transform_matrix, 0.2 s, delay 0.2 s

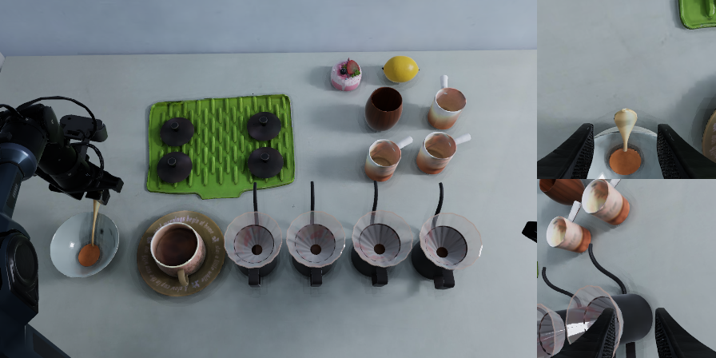R 253 -362 183, 56 33 -76, -20 -84 -51, 27. L 337 382 97, -3 0 -100, -18 -98 1, 45. Camera -1 6 862, 44 6 -90, 5 -100 -4
right matrix: 0.806 -0.197 0.558 0.253 -0.434 -0.838 0.330 -0.362 0.403 -0.508 -0.761 0.183; gripper: 0.027
left matrix: 0.983 -0.179 -0.029 0.337 -0.179 -0.984 -0.002 0.382 -0.028 0.007 -1.000 0.097; gripper: 0.045

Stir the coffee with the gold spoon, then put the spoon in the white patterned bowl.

right gripper: 0.028
left matrix: 0.956 -0.176 0.232 0.341 -0.171 -0.984 -0.044 0.382 0.237 0.002 -0.972 0.166
